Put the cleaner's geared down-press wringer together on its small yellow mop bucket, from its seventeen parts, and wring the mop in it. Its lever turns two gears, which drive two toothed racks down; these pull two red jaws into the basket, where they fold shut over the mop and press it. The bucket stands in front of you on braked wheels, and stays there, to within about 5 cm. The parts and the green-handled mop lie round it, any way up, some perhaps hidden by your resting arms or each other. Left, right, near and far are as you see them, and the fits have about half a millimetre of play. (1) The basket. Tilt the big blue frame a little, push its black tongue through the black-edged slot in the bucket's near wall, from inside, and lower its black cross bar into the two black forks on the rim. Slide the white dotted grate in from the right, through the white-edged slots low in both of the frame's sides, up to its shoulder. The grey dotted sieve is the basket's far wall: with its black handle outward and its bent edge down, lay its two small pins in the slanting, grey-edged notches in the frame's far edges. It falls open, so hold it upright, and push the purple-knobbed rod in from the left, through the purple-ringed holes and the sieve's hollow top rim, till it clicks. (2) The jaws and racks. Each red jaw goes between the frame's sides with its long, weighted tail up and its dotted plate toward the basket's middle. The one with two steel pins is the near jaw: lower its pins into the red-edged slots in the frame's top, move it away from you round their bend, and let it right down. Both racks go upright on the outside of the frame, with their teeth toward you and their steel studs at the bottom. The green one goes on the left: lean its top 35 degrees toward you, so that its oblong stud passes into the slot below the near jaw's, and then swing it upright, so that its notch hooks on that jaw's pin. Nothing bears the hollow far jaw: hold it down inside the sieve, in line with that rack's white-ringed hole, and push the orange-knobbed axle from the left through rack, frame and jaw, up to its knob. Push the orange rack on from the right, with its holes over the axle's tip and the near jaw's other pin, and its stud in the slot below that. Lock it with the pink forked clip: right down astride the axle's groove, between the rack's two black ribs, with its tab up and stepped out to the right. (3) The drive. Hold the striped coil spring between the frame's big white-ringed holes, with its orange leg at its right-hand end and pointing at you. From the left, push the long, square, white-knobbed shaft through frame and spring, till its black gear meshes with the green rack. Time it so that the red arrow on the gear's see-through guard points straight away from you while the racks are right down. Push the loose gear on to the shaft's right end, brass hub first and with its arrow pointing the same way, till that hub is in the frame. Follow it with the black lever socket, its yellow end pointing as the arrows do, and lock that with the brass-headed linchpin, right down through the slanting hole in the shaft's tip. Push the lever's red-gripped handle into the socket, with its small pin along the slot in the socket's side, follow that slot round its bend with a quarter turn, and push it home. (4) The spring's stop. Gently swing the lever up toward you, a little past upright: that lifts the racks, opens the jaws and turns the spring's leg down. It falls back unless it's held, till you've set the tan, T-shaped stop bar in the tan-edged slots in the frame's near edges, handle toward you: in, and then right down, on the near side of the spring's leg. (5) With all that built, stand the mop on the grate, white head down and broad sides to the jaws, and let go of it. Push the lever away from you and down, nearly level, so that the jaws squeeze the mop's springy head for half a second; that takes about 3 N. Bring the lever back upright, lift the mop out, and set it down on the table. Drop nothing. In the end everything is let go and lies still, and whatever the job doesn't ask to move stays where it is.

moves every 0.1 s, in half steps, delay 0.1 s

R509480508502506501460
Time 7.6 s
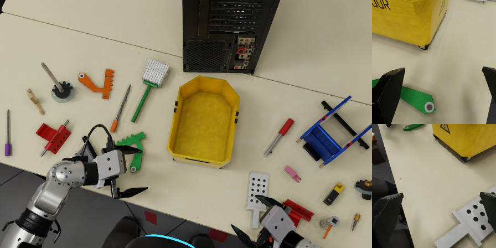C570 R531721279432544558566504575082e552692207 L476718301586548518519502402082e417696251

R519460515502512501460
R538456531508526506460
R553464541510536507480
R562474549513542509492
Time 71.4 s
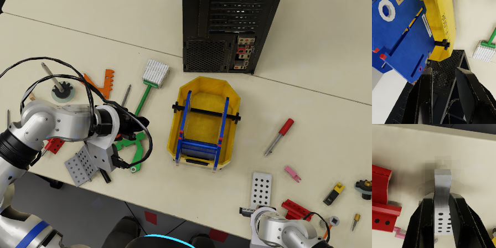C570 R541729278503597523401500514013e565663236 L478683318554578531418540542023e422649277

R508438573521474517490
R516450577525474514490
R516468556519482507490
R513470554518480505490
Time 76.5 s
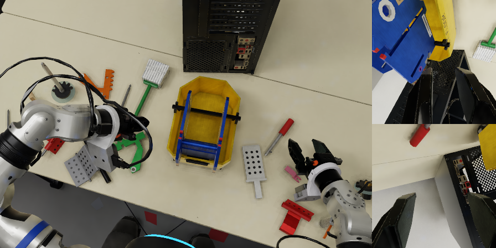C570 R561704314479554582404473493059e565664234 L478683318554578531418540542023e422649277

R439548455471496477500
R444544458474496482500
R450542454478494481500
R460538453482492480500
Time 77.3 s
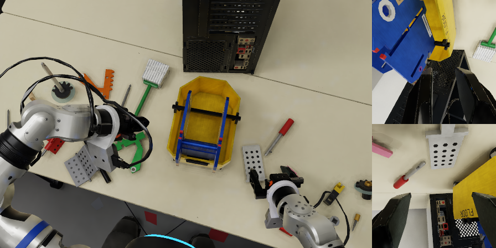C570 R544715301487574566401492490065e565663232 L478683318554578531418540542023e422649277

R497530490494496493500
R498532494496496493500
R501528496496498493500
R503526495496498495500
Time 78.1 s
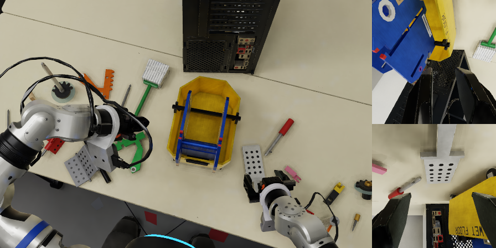C570 R542722300488577563401496487065e565666234 L478683318554578531418540542023e422649277

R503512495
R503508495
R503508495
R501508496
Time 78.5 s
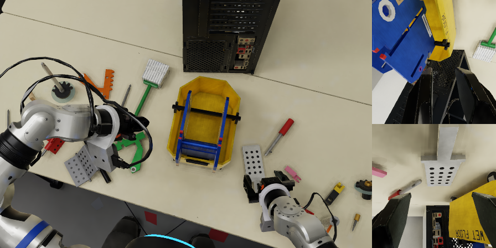C570 R542723300489577563401496487065e565666234 L478683318554578531418540542023e422649277

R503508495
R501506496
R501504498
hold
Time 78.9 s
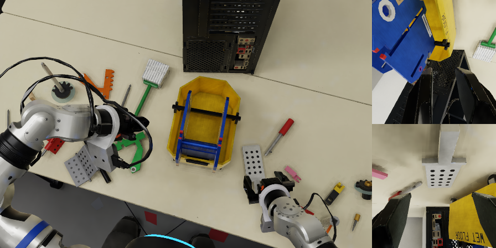C570 R542723300489577562401497487065e565667234 L478683318554578531418540542023e422649277

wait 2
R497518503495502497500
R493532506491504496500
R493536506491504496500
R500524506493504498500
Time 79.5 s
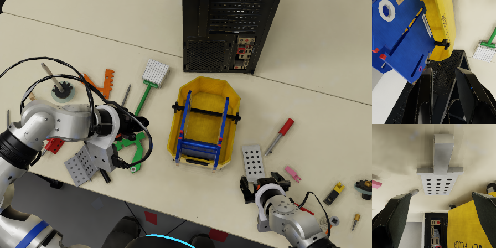C570 R541727300491580560401498487065e564669237 L478683318554578531418540542023e422649277

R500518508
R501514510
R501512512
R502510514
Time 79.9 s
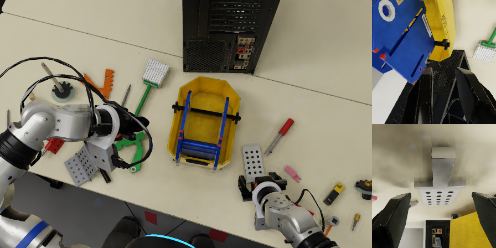C570 R541731301492582557401498489065e563672239 L478683318554578531418540542023e422649277

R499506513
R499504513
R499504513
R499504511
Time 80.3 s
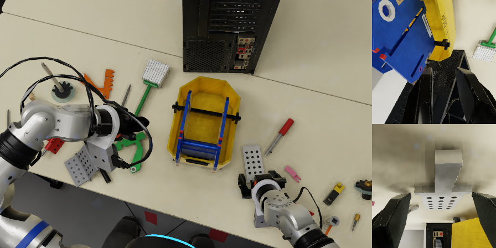C570 R541733303493581558401499489065e563673240 L478683318554578531418540542023e422649277

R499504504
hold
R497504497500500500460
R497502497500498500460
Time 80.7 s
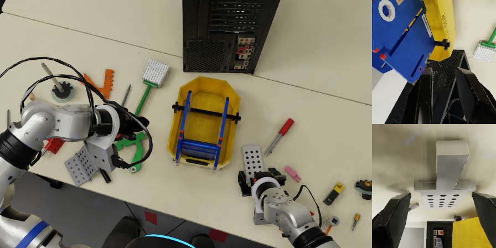C570 R541733304493581559401499490058e563674241 L478683318554578531418540542023e422649277

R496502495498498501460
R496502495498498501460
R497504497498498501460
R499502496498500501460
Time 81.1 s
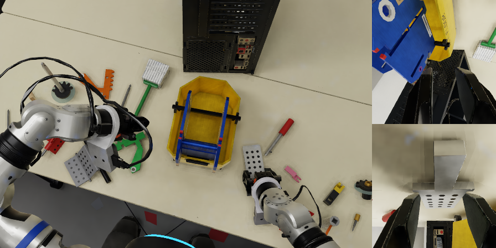C570 R541733304493580559401499489043e563674241 L478683318554578531418540542023e422649277

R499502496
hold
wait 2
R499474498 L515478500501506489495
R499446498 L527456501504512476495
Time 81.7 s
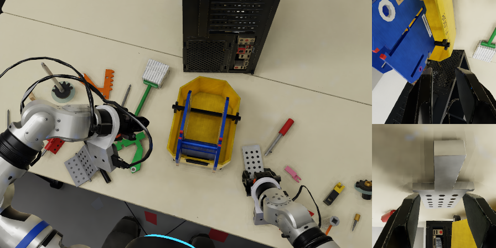C570 R540733304493581558401499489043e563673241 L478682318555578531419540542022e422649277

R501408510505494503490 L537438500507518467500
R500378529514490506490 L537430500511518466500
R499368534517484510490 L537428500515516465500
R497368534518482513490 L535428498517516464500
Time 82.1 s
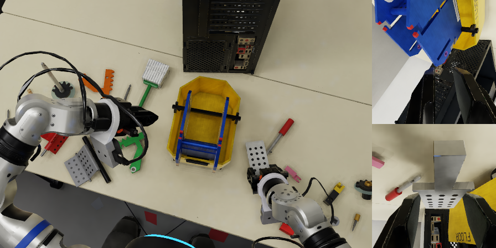C570 R541719304489581558401499484043e564665239 L485673317571565527432553551019e423649277

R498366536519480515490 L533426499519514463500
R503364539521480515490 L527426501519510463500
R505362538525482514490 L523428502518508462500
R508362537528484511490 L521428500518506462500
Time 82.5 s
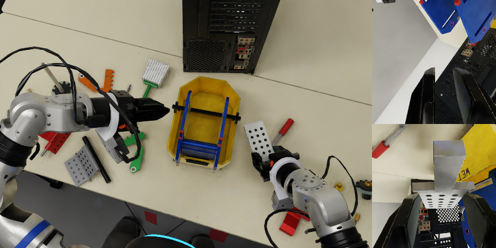C570 R539697308473574561405491470043e564657239 L491660317586545525450561562019e423649277

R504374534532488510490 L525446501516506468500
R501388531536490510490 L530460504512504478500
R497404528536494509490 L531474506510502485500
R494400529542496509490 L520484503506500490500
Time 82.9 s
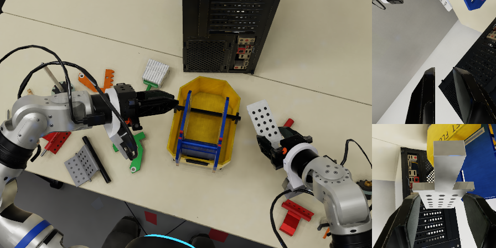C570 R539680312463564568409489460043e563653239 L496652317593527525463563568019e423649277

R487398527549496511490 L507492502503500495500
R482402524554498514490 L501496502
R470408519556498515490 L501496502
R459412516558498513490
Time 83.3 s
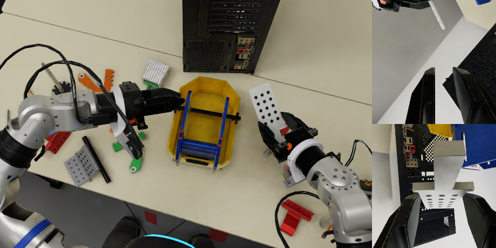C570 R537669315459546579410493457043e564653236 L497651317594524525465564569019e423650278

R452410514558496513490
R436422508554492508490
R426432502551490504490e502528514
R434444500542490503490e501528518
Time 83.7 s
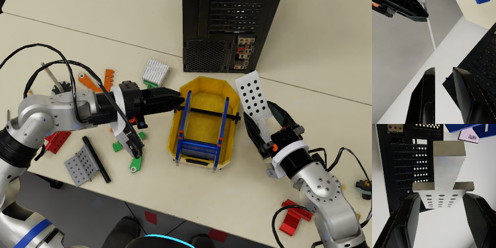C570 R528661317454522586412499453043e564656235 L497651318594524525465564569019e423650278

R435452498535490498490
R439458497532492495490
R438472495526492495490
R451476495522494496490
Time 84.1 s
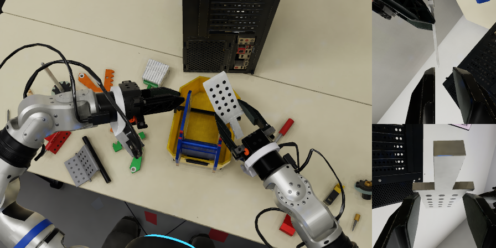C570 R515659316448511585415507447043e564660239 L497651317594524525465563569019e423650278

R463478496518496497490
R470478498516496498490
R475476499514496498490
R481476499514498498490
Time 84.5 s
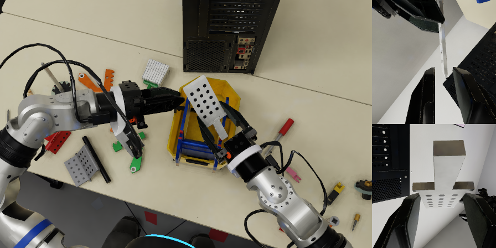C570 R508659315445508583418511444043e563662242 L497651317594524525465563569019e423650278

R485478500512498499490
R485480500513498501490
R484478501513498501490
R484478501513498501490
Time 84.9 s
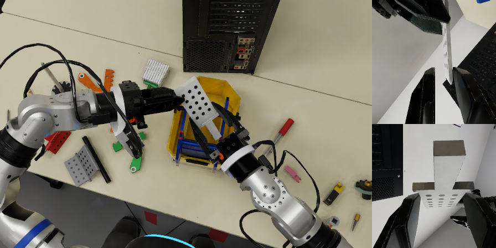C570 R505660315443507582419514443043e563663244 L497651317594524525465563569019e423650278

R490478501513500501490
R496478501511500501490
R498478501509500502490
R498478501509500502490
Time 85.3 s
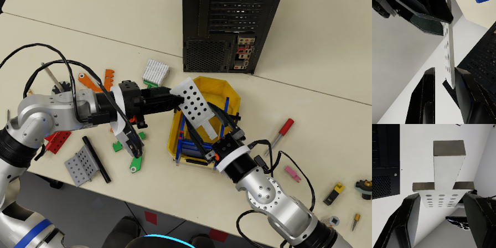C570 R504660315443506582419515443043e562663245 L497651318594524525465563569019e423650278

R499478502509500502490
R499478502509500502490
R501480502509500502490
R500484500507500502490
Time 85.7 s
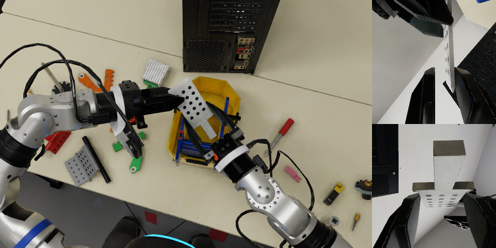C570 R503659315443505582420516443043e562663245 L497650318594524525465563569019e423650278

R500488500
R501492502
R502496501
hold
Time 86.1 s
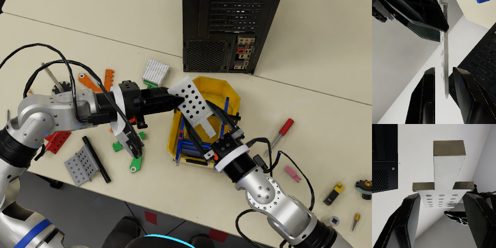C570 R503657315442503582420517443043e562663245 L497651317594524525465563569019e423650278

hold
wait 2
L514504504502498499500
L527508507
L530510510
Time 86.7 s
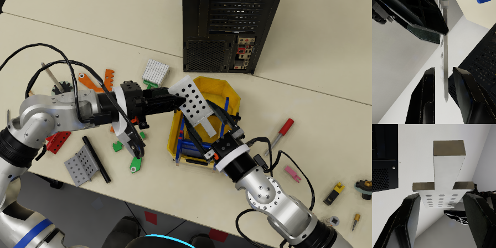C570 R503657315443502582420517443043e562663245 L499651317594524525465563570019e424650279

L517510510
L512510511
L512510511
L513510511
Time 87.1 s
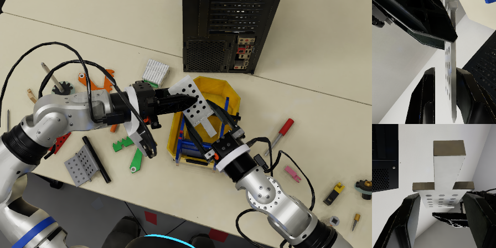C570 R503657315443502582420517443043e562663245 L503651318594523525466563570019e426650281

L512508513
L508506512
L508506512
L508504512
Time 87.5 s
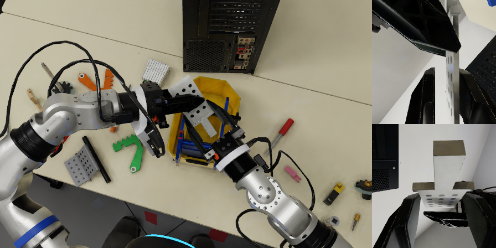C570 R503657315443502582420517443043e562663245 L506653318594523524466563569019e428651283

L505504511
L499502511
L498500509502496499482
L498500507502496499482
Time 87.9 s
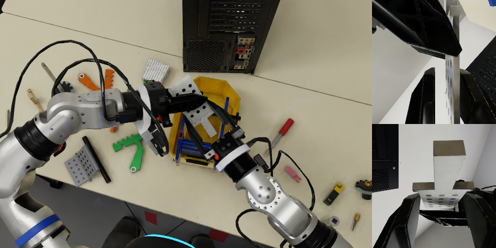C570 R503657315443502582419517443043e562663245 L507653319594524525466564569012e428651283

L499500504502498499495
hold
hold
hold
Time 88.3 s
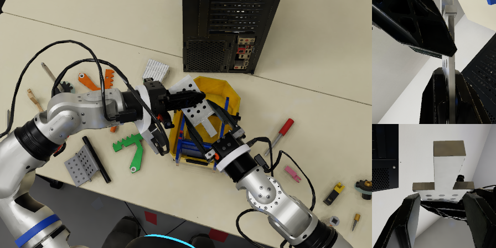C570 R503657315443502582420517443043e562663245 L507653320594523526465563569004e428651283

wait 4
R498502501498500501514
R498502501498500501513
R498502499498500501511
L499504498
